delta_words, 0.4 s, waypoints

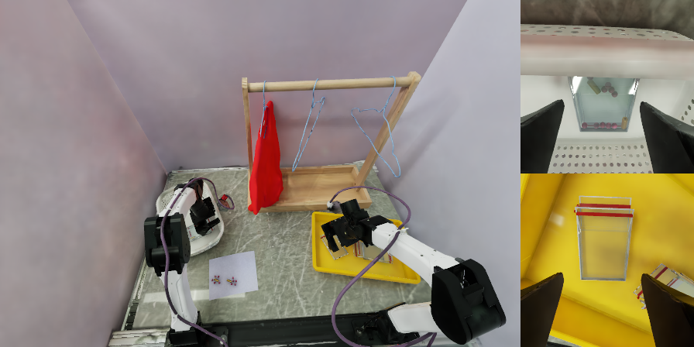R 284 820 352, -16 92 37, 92 0 39, 85. L -285 852 447, 11 99 5, 45 -1 -89, 80. Camera 893, -2 75 66, 100 3 0

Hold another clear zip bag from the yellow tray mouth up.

R right 6 down 31 near 12 tipnear 11 cw 1 tipright 4 open 1 L left 7 up 56 near 4 tipaway 3 tipright 6 open 1
